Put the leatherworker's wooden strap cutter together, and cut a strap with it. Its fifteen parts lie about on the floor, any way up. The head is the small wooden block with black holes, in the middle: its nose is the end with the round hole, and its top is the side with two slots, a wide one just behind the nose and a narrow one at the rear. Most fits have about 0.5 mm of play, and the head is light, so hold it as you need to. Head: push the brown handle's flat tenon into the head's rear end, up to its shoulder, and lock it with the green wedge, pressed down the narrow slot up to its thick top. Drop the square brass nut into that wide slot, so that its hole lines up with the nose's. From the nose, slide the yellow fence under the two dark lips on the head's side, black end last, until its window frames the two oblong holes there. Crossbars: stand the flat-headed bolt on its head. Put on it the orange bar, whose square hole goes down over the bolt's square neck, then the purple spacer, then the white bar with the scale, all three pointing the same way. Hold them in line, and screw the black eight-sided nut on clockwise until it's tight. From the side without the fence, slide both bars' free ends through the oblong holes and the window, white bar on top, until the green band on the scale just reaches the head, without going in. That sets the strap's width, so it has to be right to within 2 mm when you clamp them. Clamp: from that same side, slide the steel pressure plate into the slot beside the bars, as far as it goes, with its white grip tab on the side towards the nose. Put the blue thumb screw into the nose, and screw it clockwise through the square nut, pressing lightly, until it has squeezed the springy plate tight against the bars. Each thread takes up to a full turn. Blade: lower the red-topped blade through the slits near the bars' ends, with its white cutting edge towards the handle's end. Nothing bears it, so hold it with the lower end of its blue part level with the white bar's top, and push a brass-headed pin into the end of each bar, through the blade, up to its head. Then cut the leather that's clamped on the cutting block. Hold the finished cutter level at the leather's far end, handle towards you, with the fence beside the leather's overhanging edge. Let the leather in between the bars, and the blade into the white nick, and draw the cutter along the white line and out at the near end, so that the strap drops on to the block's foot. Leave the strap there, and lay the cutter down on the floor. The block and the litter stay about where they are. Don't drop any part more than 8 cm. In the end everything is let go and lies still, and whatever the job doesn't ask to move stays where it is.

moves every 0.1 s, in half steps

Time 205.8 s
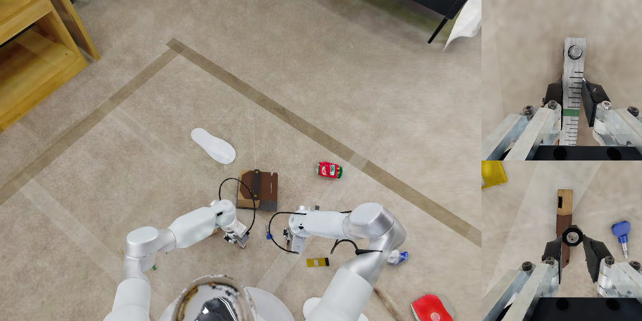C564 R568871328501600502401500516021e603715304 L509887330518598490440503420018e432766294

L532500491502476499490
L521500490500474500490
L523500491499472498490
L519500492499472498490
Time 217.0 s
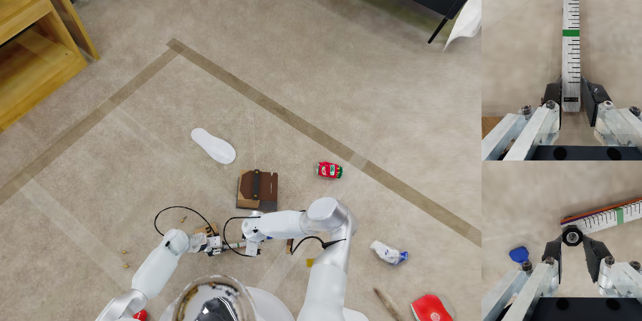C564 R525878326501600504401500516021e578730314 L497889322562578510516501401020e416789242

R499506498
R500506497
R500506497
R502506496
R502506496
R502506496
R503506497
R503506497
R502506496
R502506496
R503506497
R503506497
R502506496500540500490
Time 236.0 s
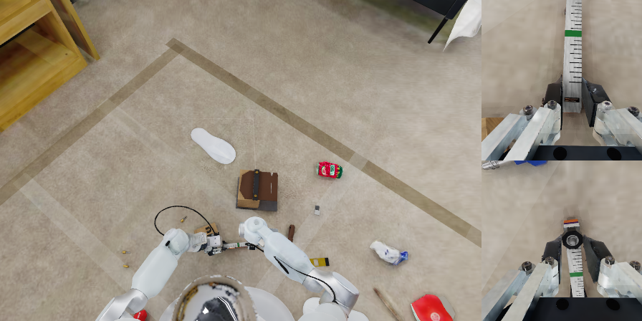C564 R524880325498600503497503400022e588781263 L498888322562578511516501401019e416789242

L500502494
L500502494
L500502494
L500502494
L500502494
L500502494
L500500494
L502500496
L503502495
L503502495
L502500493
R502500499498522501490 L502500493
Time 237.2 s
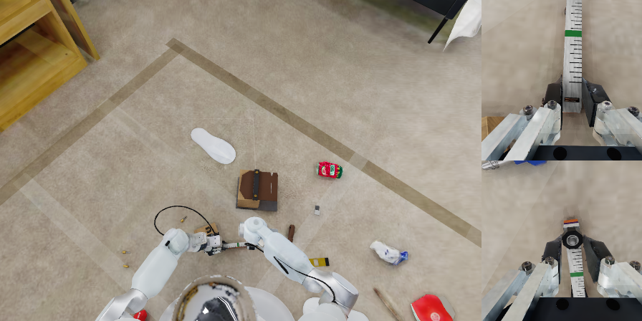C564 R524880325499600504494504400022e585783260 L497888323562578511516501401019e416789242

R502500499498544501490 L503502495
R500502497498558504490e362568381 L502502493
R499502498500560506490 L502502493
R497504497500536506490 L502502493
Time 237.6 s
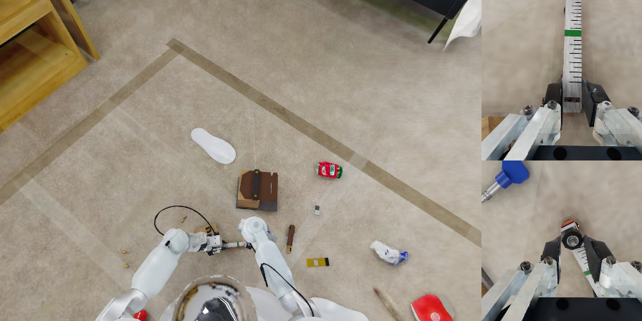C564 R524880326499600504462504408023e563793242 L497888323562578511516501401019e416789242

R496502495498514504490 L502500493
L503500495
L503500495
L503500495
L503500495
L503500495
L503500495
L503500495
L503500495
L503500495
L503500495
L505500496
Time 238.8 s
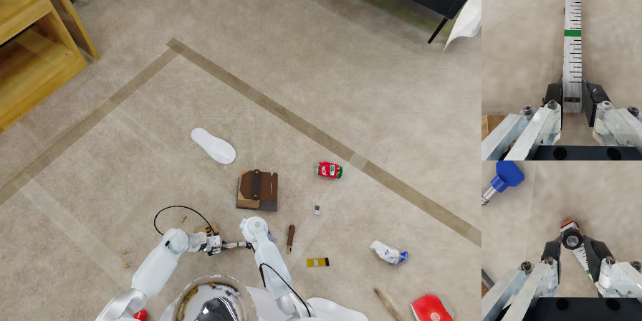C564 R524880326498600504458503409023e560794241 L497888323562578511516501401018e416789242

R502502499500500500514 L505500496500500500522
R502502499500500500512 L503500495500500500522
R507502502500500497510 L506496500502500499517
R510502502 L503492510503500497506
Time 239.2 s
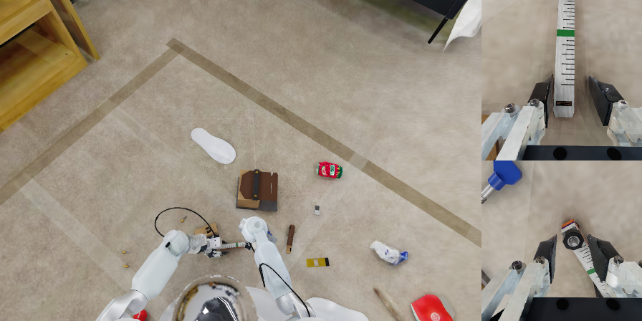C564 R523880325498600504458502409033e559794241 L497889320562578510515500401039e416789242

R506502500 L502492512
R504500502 L499496508
R504500502 L501498504
hold
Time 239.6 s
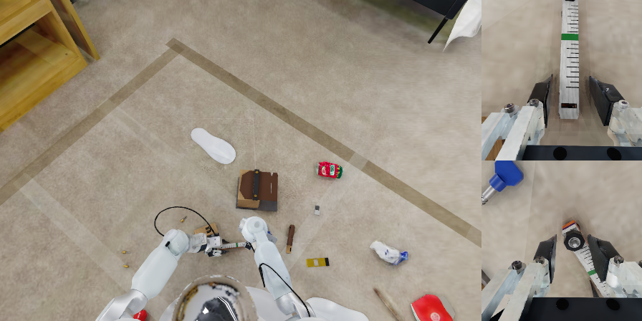C564 R524880326498600504458503409033e559794241 L498889322562578511516501401039e416789242

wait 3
R500490500500490500500 L490474501
R500480500500478500500 L482450500
R505478506502470499500 L467438507
R508482509502470499500 L465442509
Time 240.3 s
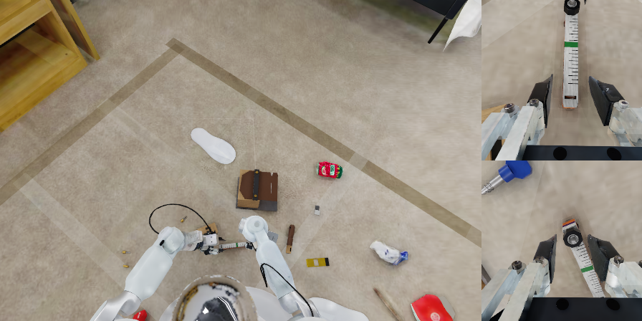C564 R524877325498600503473502404033e563793242 L493880323562578511516501401039e411787240

R505488506502478499500 L468456509
R504490507502480499500 L471468509
R501492504500480500500 L474476506
R505492506500482500500 L474480509
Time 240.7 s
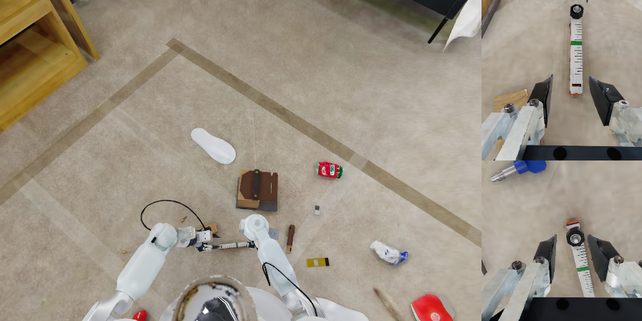C564 R524876326498600503487502401033e567792245 L488873324562577511516501401039e406784240

R504492505502486499500e531492515 L479482510
R503494503502490499500e533490517 L484486506
R504496505502492499500 L487490503
R505492506502482499500 L493496501
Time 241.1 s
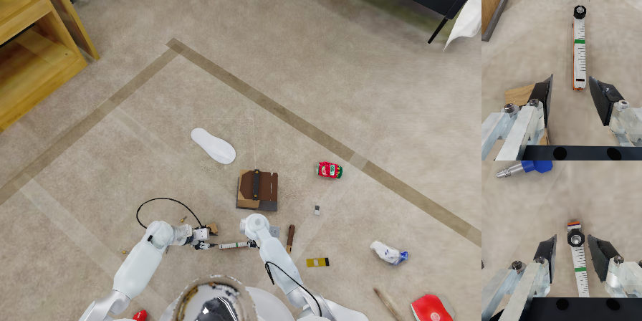C564 R525875327498600503493503400033e571791247 L485871326562577511516501401039e404783240

R505488509501470502500
R506490508500476500500e539484524
R508492506502478499500e542482530
R509490508503474497500
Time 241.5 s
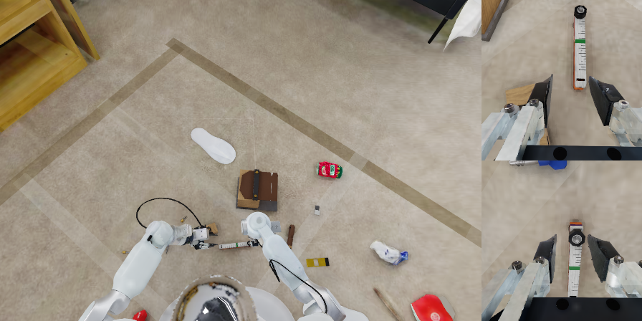C564 R525873328497600503514503401033e577789252 L485871326562577511516501401039e404783240

R507492505502484499500
R501496504
hold
hold
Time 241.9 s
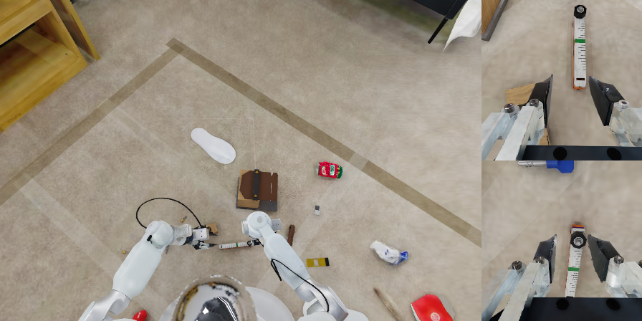C564 R526872328497600503518503402033e579788253 L485871326562578511516501401039e403783240

hold
Le478486514
Le458470528
L496502498e452462536
L499504496e451458541
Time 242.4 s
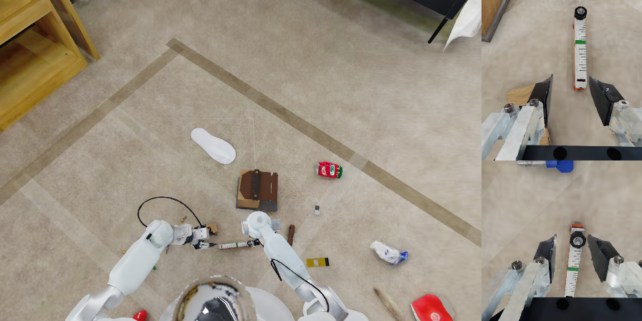C564 R526872328497600503518503402033e579788253 L485870326563577511516501401039e398778245

L497504497e451452547
L495504497e450446553
L490506498e451440557
L489506496e455436562
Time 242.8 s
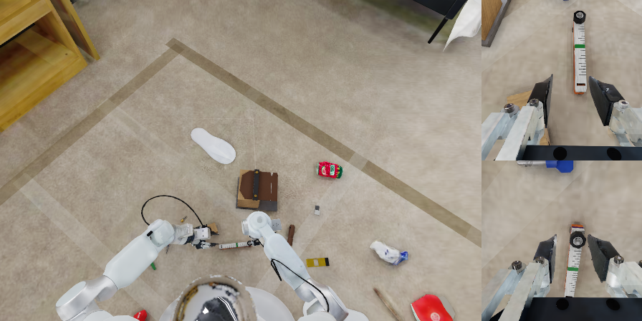C564 R526872328497600503518503402033e579788253 L487870326563577511514502401039e391771253

L486508496e459434563
L483508496e465432567
L483508499e470430570
L482508500e476428570
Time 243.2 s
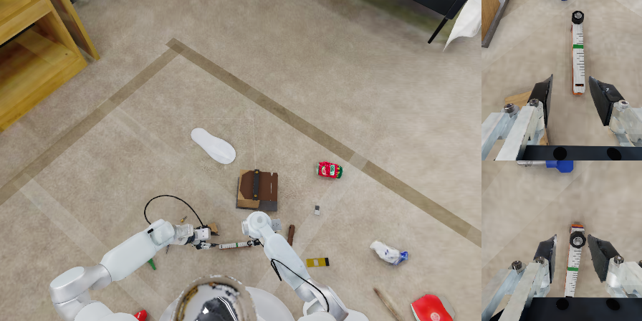C564 R526872328497600503518503402033e579788253 L487870326563577510514501401039e387762263

L482506500e483426575
L482506500e488424578
L483506501e495422583
L483504501e503420587
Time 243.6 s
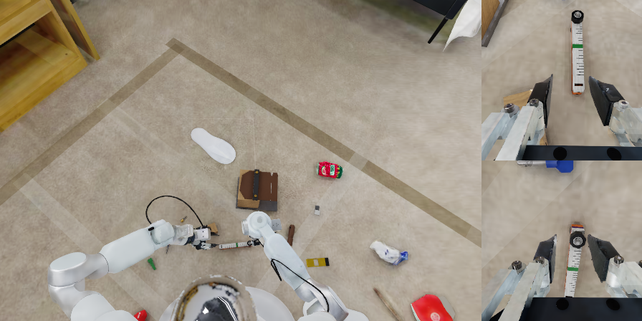C564 R526872328497600503518503402033e579788253 L487870325563577510514501401039e386755272

L481504503e511420587
L480504504e518418589
L474506506500494506500e525418589
L475506508501496504500e534418589
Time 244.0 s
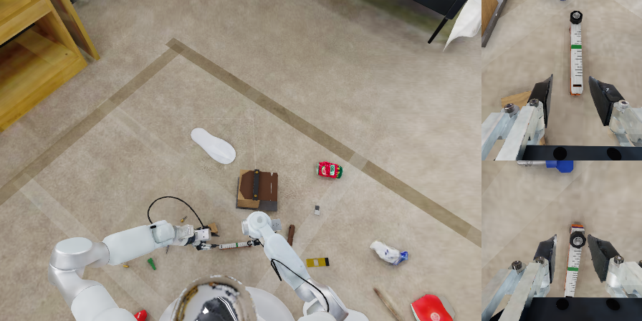C564 R526872328497600503518503402033e579788253 L488870325563577510514501401039e388745283

L478504508e544418592
L475504508
L473504512501496504500
L482500513e522460542
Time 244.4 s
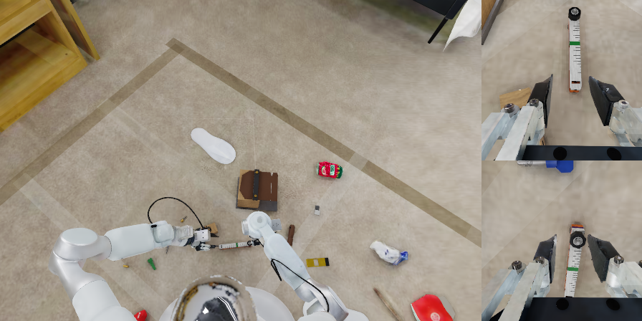C564 R526872328497600503518503402033e579788253 L487871324563577509514501401039e390740289

L488498513e522462542
L483500511
L480500514
L482500516501494502500
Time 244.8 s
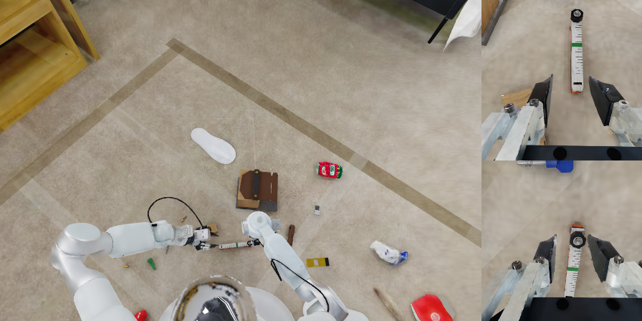C564 R526872328497600503518503402033e579788253 L487870326563577511515501401039e392738292

L485502507
L485508497
L490506498
L497502500
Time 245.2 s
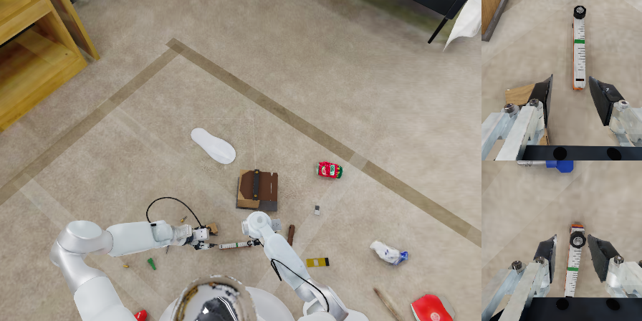C564 R526872328497600503518503402033e579788253 L485871326562577511516501401039e393736293

hold
hold
hold
hold
R503482519507494496513 L494504508498496510527
